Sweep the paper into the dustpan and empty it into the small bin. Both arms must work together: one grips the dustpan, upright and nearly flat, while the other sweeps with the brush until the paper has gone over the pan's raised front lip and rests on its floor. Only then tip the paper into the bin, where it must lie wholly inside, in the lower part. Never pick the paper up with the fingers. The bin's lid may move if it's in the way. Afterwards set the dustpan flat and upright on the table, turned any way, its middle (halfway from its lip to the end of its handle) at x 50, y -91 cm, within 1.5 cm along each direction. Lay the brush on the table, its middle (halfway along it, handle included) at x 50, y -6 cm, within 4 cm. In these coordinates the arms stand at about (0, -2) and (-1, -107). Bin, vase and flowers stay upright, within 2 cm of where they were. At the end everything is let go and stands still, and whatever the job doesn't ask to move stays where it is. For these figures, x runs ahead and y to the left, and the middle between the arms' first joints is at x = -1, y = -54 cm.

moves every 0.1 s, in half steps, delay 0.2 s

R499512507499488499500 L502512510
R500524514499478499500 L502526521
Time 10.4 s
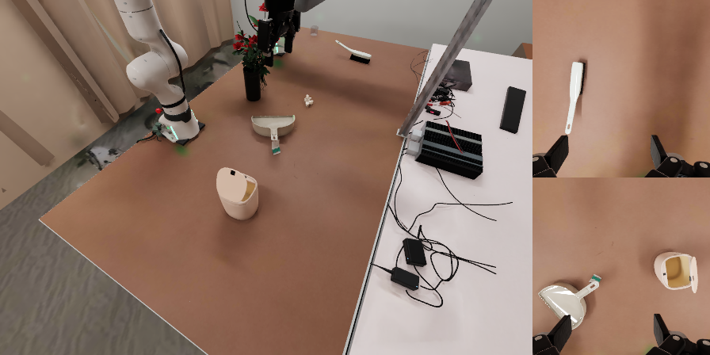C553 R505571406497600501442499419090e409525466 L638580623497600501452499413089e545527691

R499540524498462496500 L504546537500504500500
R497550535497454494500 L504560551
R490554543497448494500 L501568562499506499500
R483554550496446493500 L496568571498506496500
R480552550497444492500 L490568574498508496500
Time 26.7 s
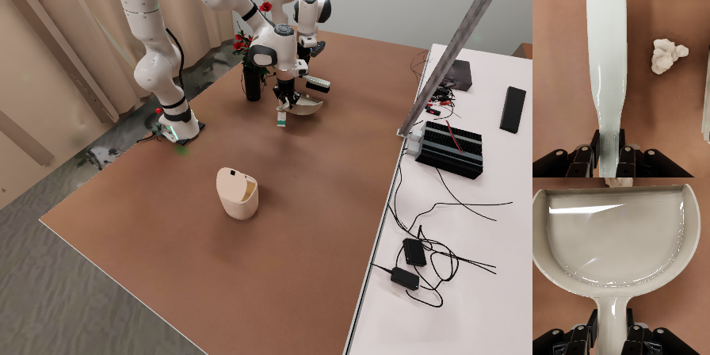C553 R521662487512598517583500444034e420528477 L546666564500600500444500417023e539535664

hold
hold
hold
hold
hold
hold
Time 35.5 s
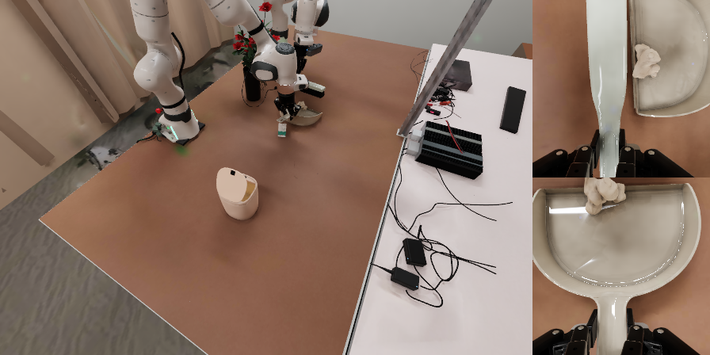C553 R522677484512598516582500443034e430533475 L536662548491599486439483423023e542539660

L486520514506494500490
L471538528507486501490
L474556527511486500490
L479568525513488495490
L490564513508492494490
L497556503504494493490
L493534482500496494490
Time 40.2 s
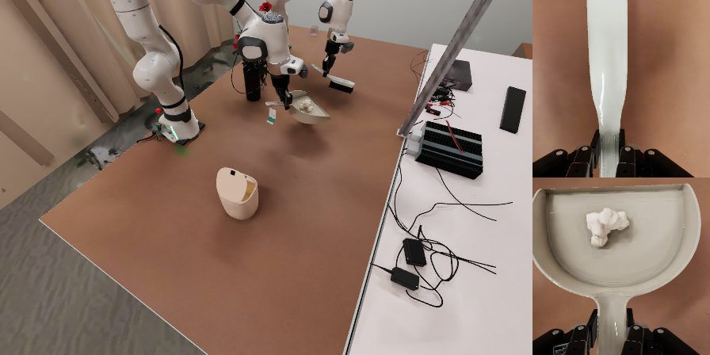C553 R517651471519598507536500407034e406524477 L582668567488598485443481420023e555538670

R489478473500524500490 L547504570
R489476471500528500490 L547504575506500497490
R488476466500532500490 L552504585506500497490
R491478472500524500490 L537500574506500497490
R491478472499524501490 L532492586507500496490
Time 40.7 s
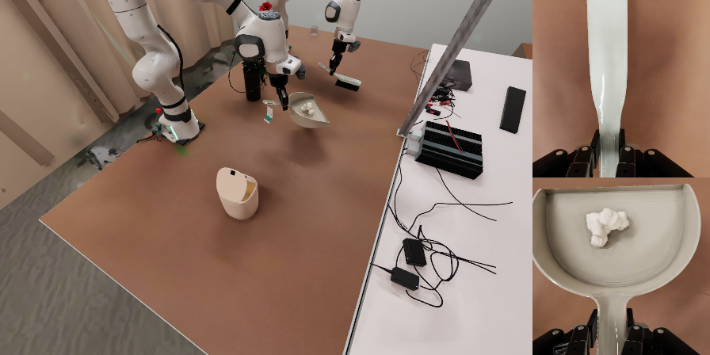C553 R515649468519598505521500402034e403523477 L593670574489598486442482420023e558538672

R491476472499526501490 L525486596507500496490
R491476469499532501490 L524480608508500494490
R492478476499524499490 L515478594506500494490
R492478476499524499490 L509472600506500494490
R491476475500526500490 L504470606507498496490
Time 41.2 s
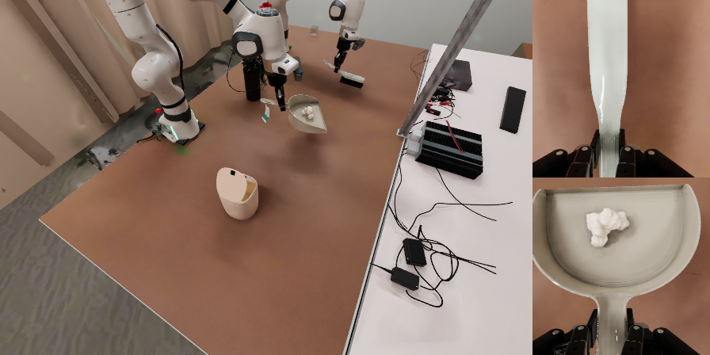C553 R513646463519598501502500400034e400523478 L602672585490599489442485420023e559537676

R488474472499530501490 L503468616508498494490
R492478476499524501490 L500472602508498494490
R492476476500524500490 L502470605508498494490
R494476475500526500490 L504470606508500494490
R492474470499530501490 L507470614508500494490
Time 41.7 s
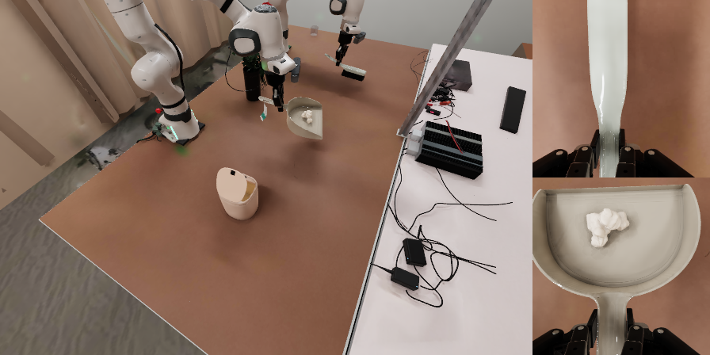C553 R511644458518598497483500402034e397522478 L607669601492599492442489419023e554532682

R494478475499524501490 L504474598506498494490
R495476476499524501490 L507472600506498494490
R495474476500526500490 L509472603508498494490
R495472473501530501490 L515470611508498494490
R498474476500524500490 L509474595507498496490
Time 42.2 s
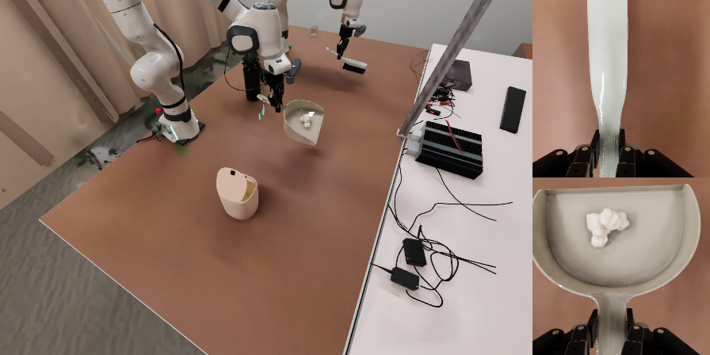C553 R509642454516599494466500406034e395522479 L611665614494600494442492419023e548529687

R498472473500526503490 L511484596508498494490
R498470470500530503490 L512496600508500494490
R499470469500530503490 L512504597508500494490
R499466463500538503490 L511524590508500494490
R496464458503544503490 L509542578507500493490
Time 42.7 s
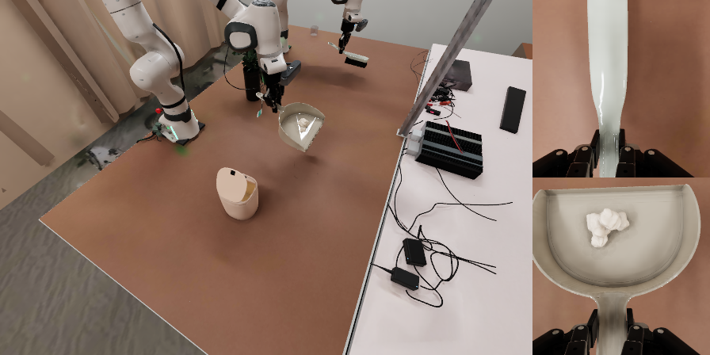C553 R506639450513599492448500414034e393522480 L616663628496600497442495418023e545527691

R493460455503548503490 L503556558507502493490
R493460452504550504490 L498568542506502494490
R492458454504552504490 L496564527504502496490
R493460455504552504490 L496556518
R495460453504552504490 L496546516
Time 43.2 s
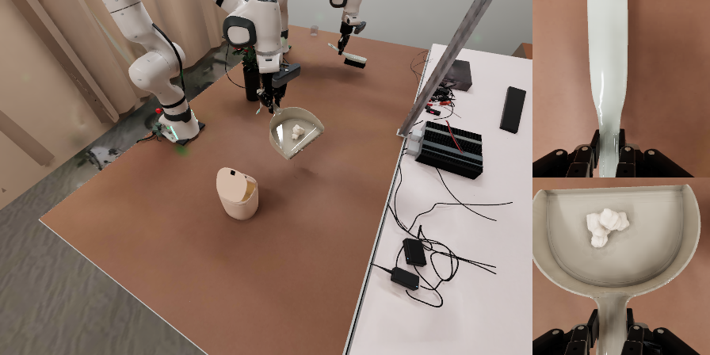C553 R503635443508599491425500434034e392522480 L618670637497600499442498419023e547527691

R495462453507552504490 L496536516504496496490
R495462453509552503490 L496528516504496496490
R495462453509552503490 L498524514504496496490
R495464456513552501490 L498516514504496496490
R498464459514552500490 L496510513504496496490
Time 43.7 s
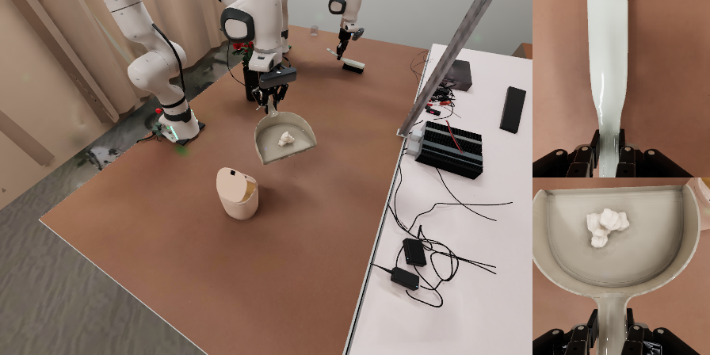C553 R499630434502600492407499464034e392522480 L618678638497600499441498419023e553530690

R499464460516552498490 L497508511
R501466462517552497490 L497506511
R502468463518552498490 L496508510501496496539
R503468462520552497490 L496508510501496496539
R505472460518552495490 L495506511503496497539
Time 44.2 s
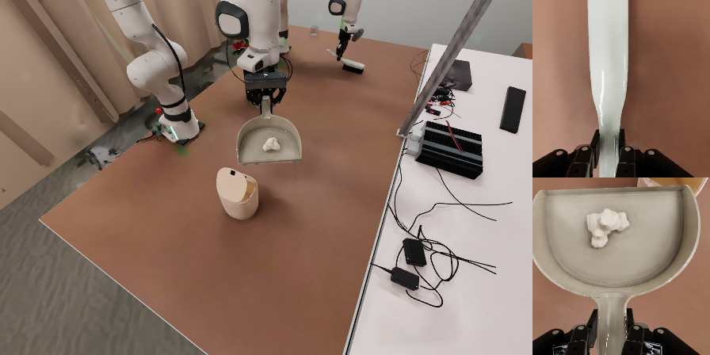C553 R495624426499600497400499498034e392522479 L618679638497600500441498419023e554530690

R506474459518552495490 L492504512501498499528
R506482459518552493490 L493486510500500500516
R506488459518552493490 L496470507
R509506464515544493490 L499438504
R511520471515536493490 L496408504
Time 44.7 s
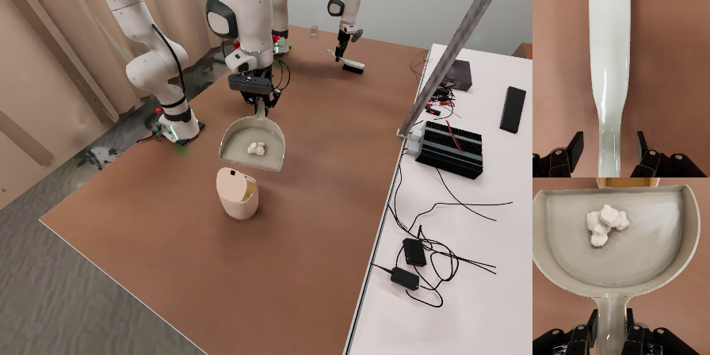C553 R491620419501600505405499532034e392522478 L618680639499600500442500418062e554530690

R517526480513526493490 L492406503
R521524487508516494490 L490394502
R524516490507508496490 L489394500
R527508492506504494490 L487398499
R528504494506502494490 L489412497
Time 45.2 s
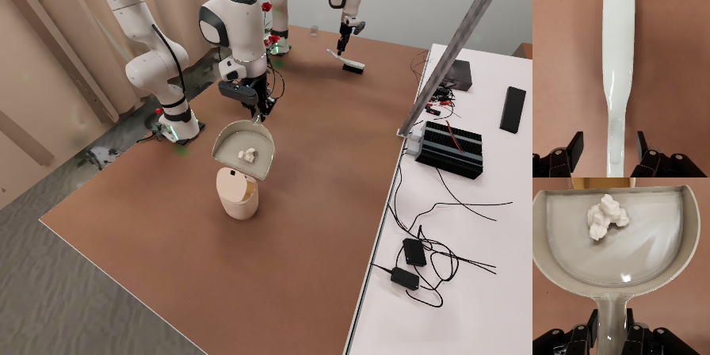C553 R489622415504600509413499550034e392522477 L619670639500600501443501418062e547527692

R527502492506502494490 L491422495
R527502492506502494490 L491436492497504506500
R522504491 L490444490497504506500
R517502491 L490452488497504506500
R513502493 L490456488496504504500
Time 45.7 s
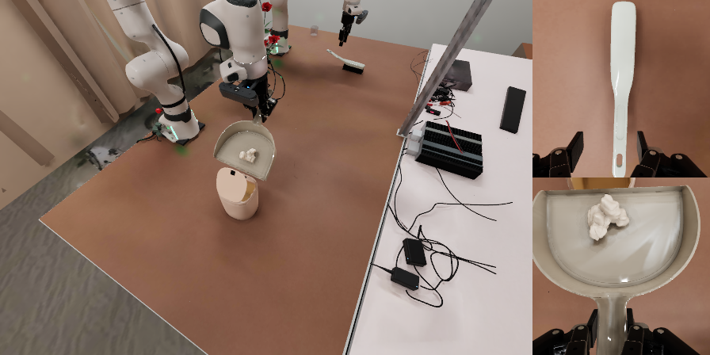C553 R490623415505599510414499552034e393522477 L619656641501600502444502417062e536524695

R507500496 L488458486494504506500
L487458488494506506500
R497496500 L488458489496506507500
R494496503 L488458489497506506500
R494496503 L488464489496506504500
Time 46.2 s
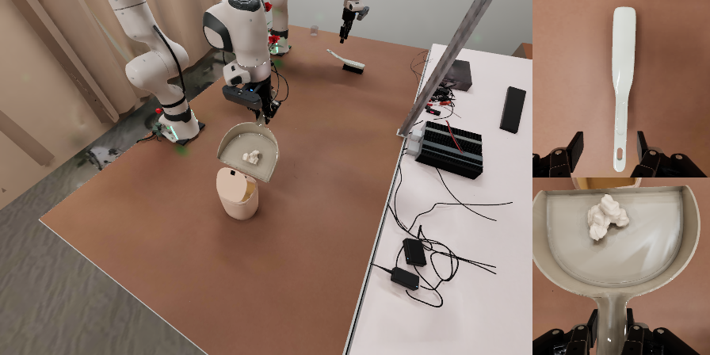C553 R493624413506599512414499552034e395522475 L619652641501600502444503417062e534524696

R494498506 L488470489494506506500
R494498506 L487476488494506506500
R494498506 L486478489494504506500
R494498506 L487480488494504506500
R494498506 L488480489497504506500
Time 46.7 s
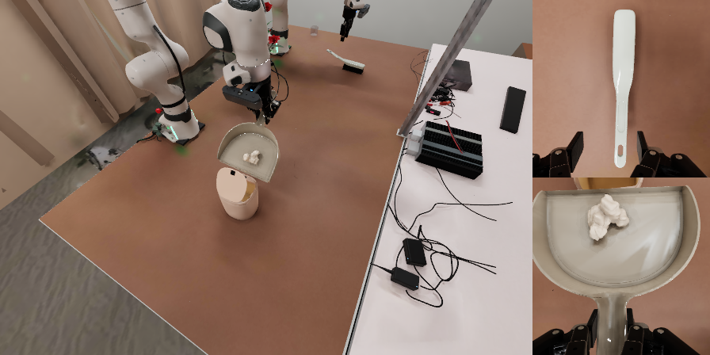C553 R493624413506599512414499551034e395522475 L620650641501600502444503417062e532523696

R494498506 L490480490497504503500
R496498504 L496484493
R496498504 L497492497
R497498503
R497498503 L500504503
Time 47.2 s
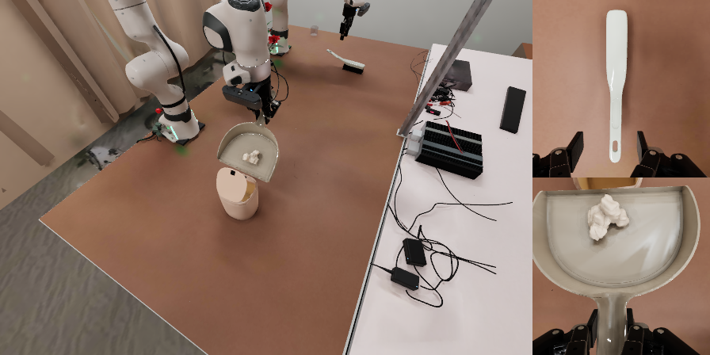C553 R493624414506599512414499551034e395522475 L618647639500600501443500418062e531523696

L500504503
L500504500
L500504500
L499504499
L500504500
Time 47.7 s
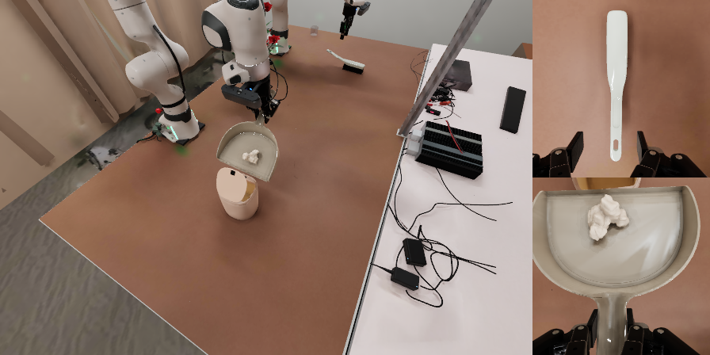C553 R492623414506599512414499551034e395522475 L618647639500600500442500418062e530523697

L500504500
L500504500
L500504500
L500504500
L500504500
L500504500
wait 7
R494494489506500497490
R490486479513500493490
R475474457525498485490
R462464439535498481490
R454456423542498476490
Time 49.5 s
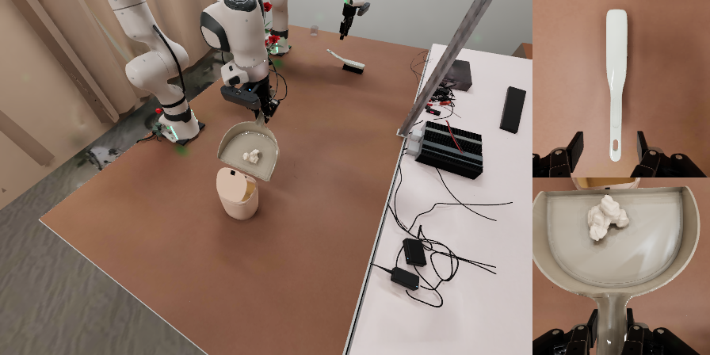C553 R492623414508599514414500551034e394522475 L618647639499600501442500418062e530523697

R458454416545500476490
R465460415548498476490
R472468413548498476490
R475478410549496478490
R474486406549496478490
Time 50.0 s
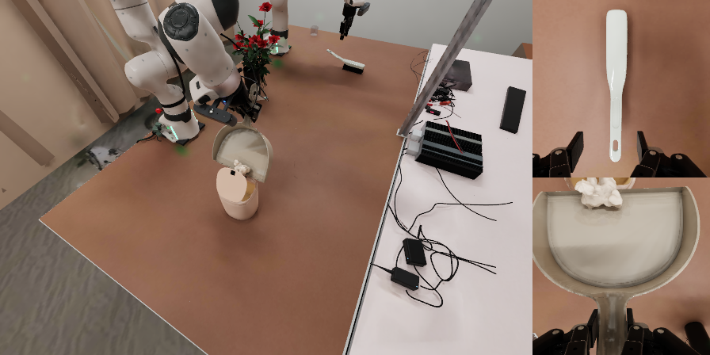C553 R482612403526588540414502552034e395523468 L618647639500600500442500418062e530523697

R471492403549496478490
R468496400549496478490
R464504399549496478490
R462508398549496478490
R459516398549496478490
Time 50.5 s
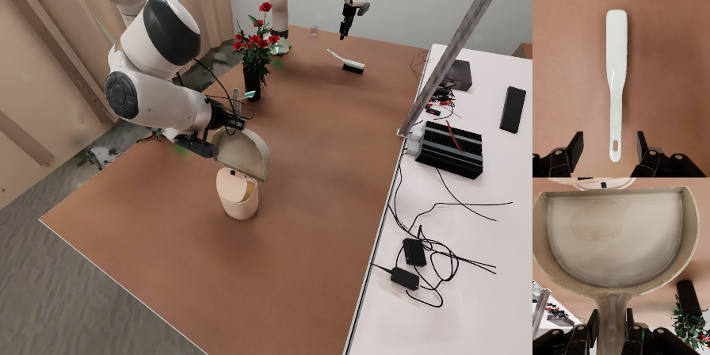C553 R475606390540565564415502552034e403529450 L618647639500600500442500418062e530523697

R457524398549494478490
R461530408543494481490
R464534419538492484490
R479530444525492491490
R489522468514492497490
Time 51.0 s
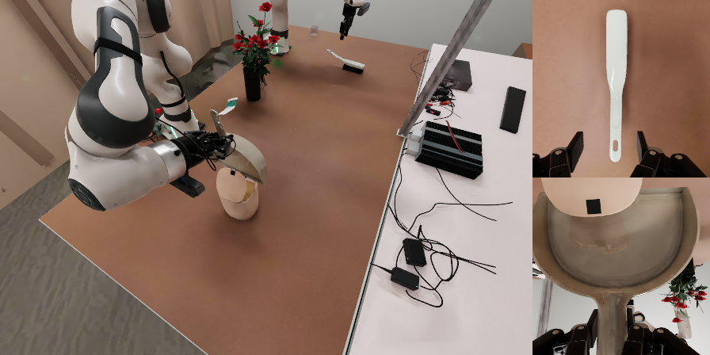C553 R467605374550535579415501553034e408544425 L618647639499600500442500418062e530523697

R498512484506494503490
R503504494503494503490
R500500497502496504490
R497504497504498504490
R506506514497498509490
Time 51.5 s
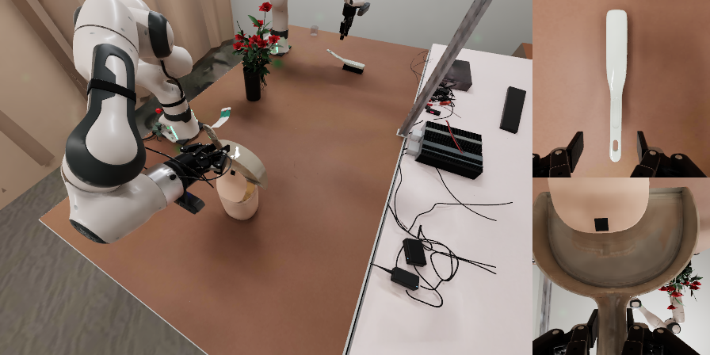C553 R466608369550527582414502551034e408553416 L618647639499600500442500418062e530523697

R516504529490500513490
R531500554481500517490
R543494577472500523490
R540488588469502523490
R539484598468502522490
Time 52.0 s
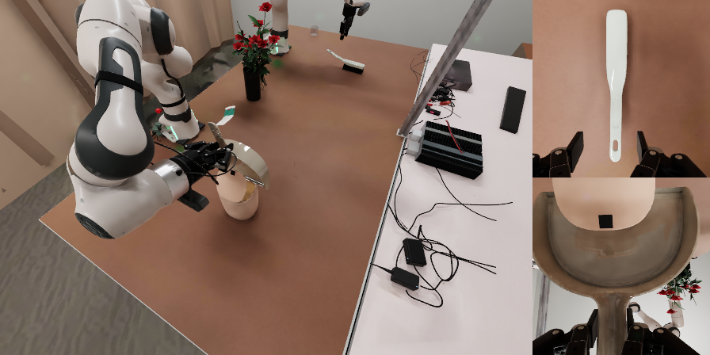C553 R469608370547533582413501550034e409551419 L618647639499600500442500418062e530523697

R532488603468504522490
R528496601468506522490
R526506603468506522490
R528514604467504521490
R528518604465504522490
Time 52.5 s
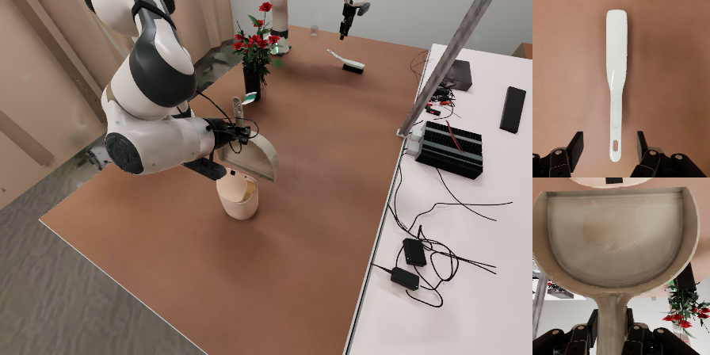C553 R480605384541554574413500549034e410536437 L618647639500600500442500418062e530523697

R529524603465502522490
R531526601464502521490
R529530597464502521490
R512524572472502515490
R510528568473502513490
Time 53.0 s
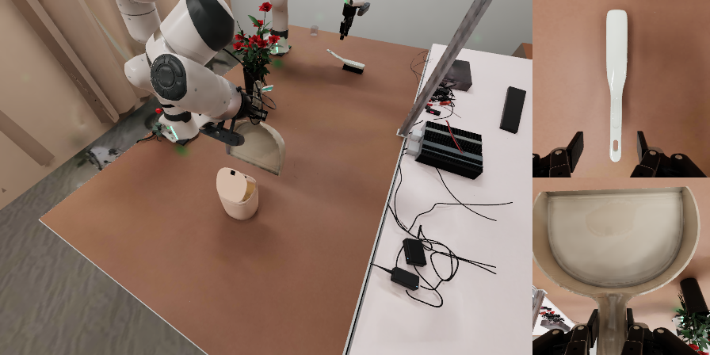C553 R491607401534572561413499550034e405527455 L618647639499600500442500418062e530523697

R510534565472502515490
R517542569466502518490
R513536559472500515490
R514536563472500515490
R514540560469500515490
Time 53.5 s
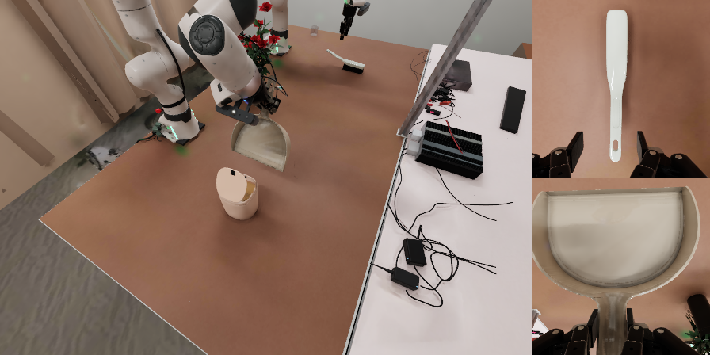C553 R497611412528582550414498551034e401524465 L618647639499600500443500418062e530523697

R518546562468500516490
R511538552472500512490
R514542552472500512490
R514546549471500513490
R517554552468500513490
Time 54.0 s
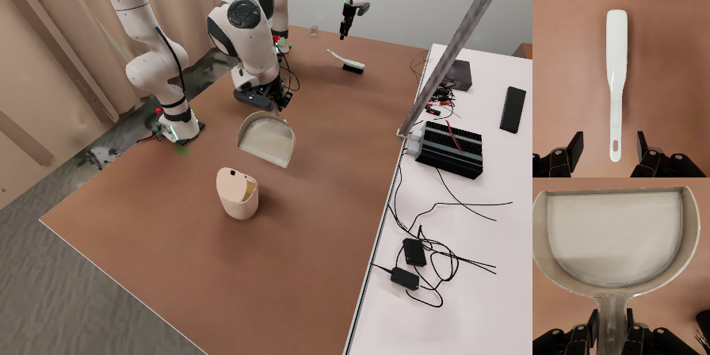C553 R506619425519591536414498551034e400523470 L618647639499600500443500418062e530523697

R511544544473498511490
R515548545473498511490
R518552539472498512490
R526560542469498515490
R523554533475496512490
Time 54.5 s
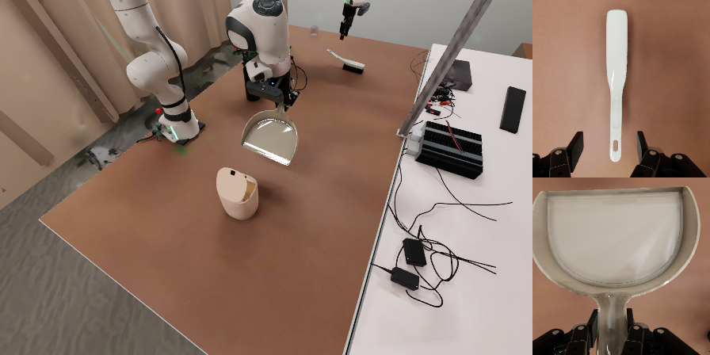C553 R511627435511597523414498552034e402523473 L618647639499600500443500418062e530523697

R529560536475496512490
R532566533475496512490
R536572537471496513490
R532558530476496510490
R536560532478496509490
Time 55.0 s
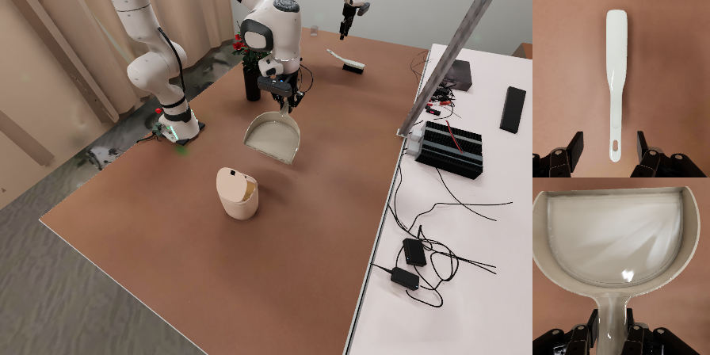C553 R516636444503600508415498552034e407524473 L618647639500600500443500418062e530523697

R539562529476496510490
R543568530472496512490
R539558529478494509490
R539566529480494509490
R536570523482494507490
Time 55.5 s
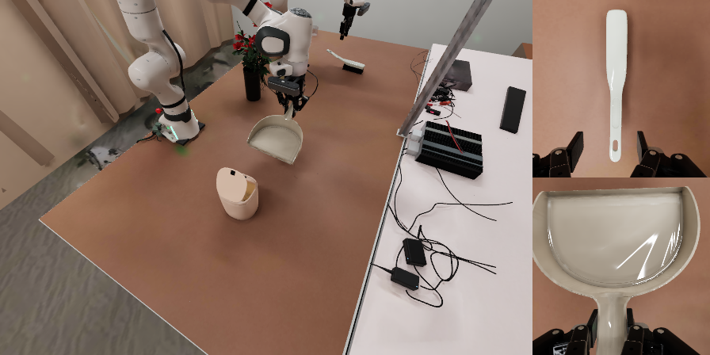C553 R521647451494600494415498553034e417527471 L618647639500600500443500418062e530523697

R533570518482494507490
R530566518483494506490
R524548512487494505490
R520540505490494502490
R514534497492494500490
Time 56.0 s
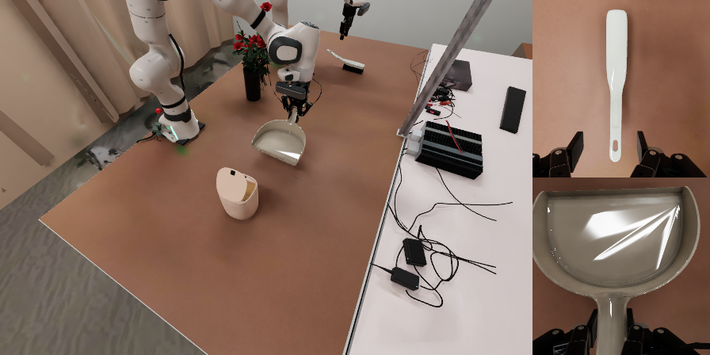C553 R525658456489598486415498553034e427532469 L618647639499600500443500418062e530523697

R511530494492494500490
R508528494492494500490
R508526497492494500490
R510526498493494499490
R510524498493494499490
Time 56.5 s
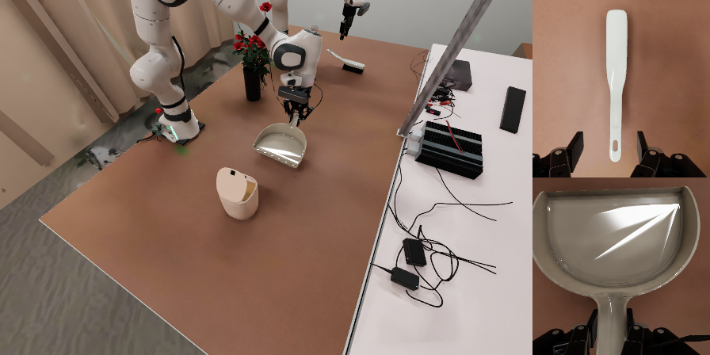C553 R527665458487598484415498553034e433535468 L618647639499600500443500418062e530523697

R508524497493494499490
R507520496493494499490
R507516496493492499490
R507510496493492499490
R507506496494492497490
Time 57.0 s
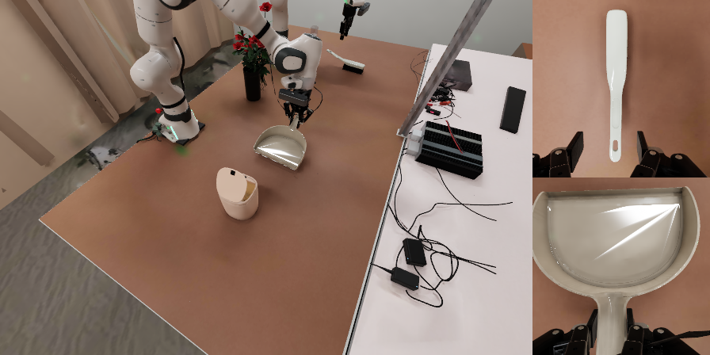C553 R527669458486598483416498554034e435536468 L618647639500600500443500418062e530523697

R506504497494494497490
R504504496494494497490
R503504497496494499490
R500504500
R497504500
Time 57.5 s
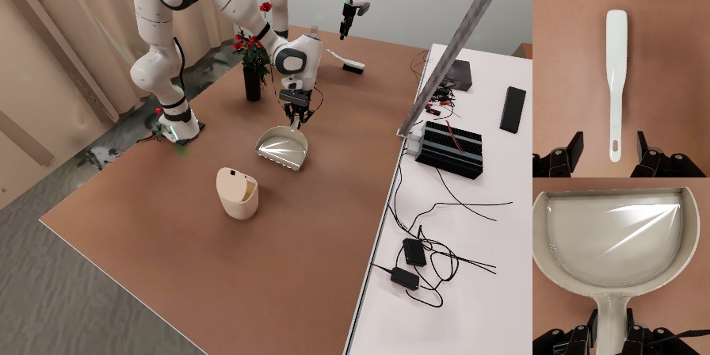C553 R528669458487597481415499552034e436537468 L618647639500600500443500418062e530523697

R496502499
R496502499
hold
hold
hold
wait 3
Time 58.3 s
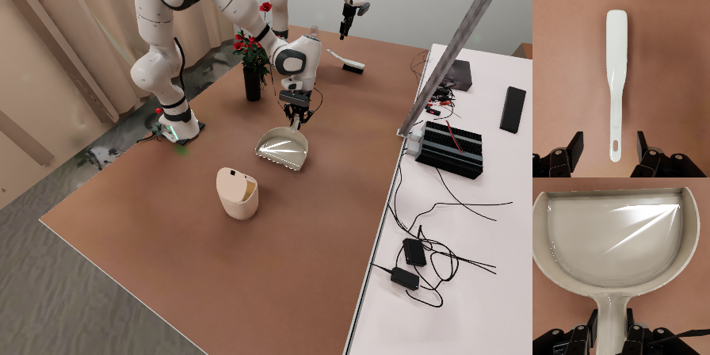C553 R528670458488597480414500551034e437537468 L618647639500600500443500418062e530523697

R500514500
R500530500499500501490
R500538500
R501542501
R504536501
R506528503
R507516501
R507508501
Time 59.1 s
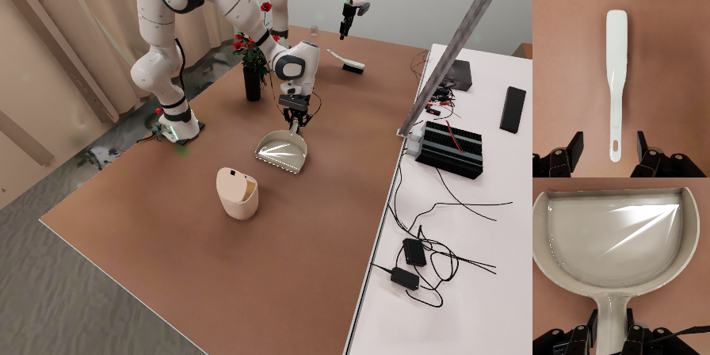C553 R527676458487597479414499550034e439539468 L618647639500600500443500418062e530523697

R507504501
R507504501
R507504501497500500533
R507504501497500500533
R507504501500500500533
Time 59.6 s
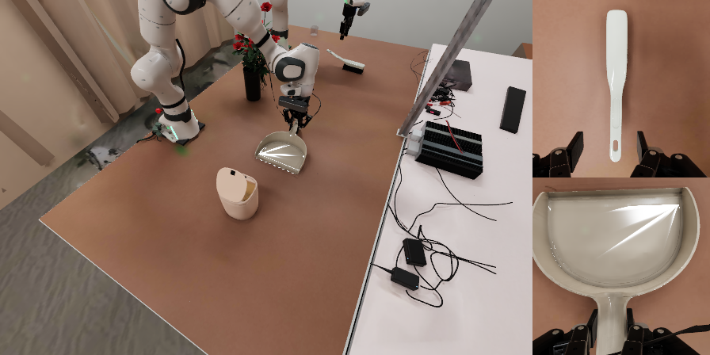C553 R527677458487597479414499550034e439539468 L618647639500600500443500418062e530523697

R506504500500502500523
R504504498500502500509
R504504498
hold
hold
